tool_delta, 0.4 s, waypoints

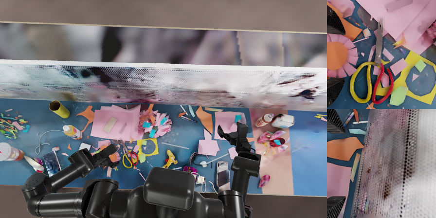R 403 1270 364, -14 59 80, 98 0 17, 105. L -304 1431 184, 29 93 21, 58 1 -81, 78. Camera 1489, 1 94 34, 100 -1 0

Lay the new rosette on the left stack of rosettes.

L499501499500500500493
